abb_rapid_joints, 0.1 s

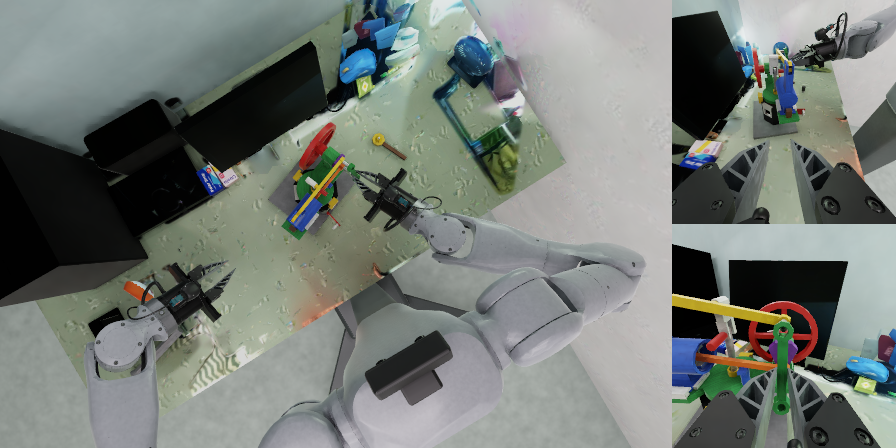R joints 60 36 -115 -129 31 -2 -24, 357 -117 185, 90 36 -24, 38 -93 2, 9. L joints 11 6 9 -108 -54 -2 -59, 313 232 248, 17 -80 -58, -98 -21 1, 22. Camera 247 5 1154, 4 -2 -100, -50 -87 0
T_ROB_R: MoveAbsJ [60.1,36.4,-115.3,-129.1,30.6,-2.2,-23.9], vmax, fine, tool0;
T_ROB_R: g_MoveTo 9.0;
T_ROB_L: MoveAbsJ [11.2,5.5,8.9,-108.4,-53.6,-2.4,-58.8], vmax, fine, tool0;
T_ROB_L: g_MoveTo 21.6;

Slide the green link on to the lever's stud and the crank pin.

T_ROB_R: MoveAbsJ [60.6,36.4,-115.2,-129.2,31.1,-1.8,-23.6], vmax, fine, tool0;
T_ROB_R: g_MoveTo 0.0;
T_ROB_L: g_MoveTo 22.0;
